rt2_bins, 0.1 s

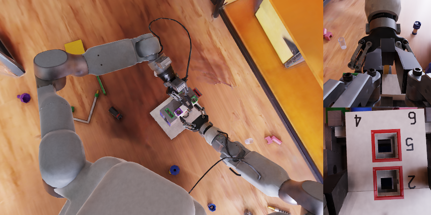R 395 30 225, 34 86 -37, -93 36 0, 77. L 389 11 336, -33 -83 -46, -93 36 2, 14. Camera 122 3 1427, 19 10 -98, 46 -89 0

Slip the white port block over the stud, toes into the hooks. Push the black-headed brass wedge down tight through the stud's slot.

0 128 128 128 128 128 128 168 128 128 128 129 128 128 183
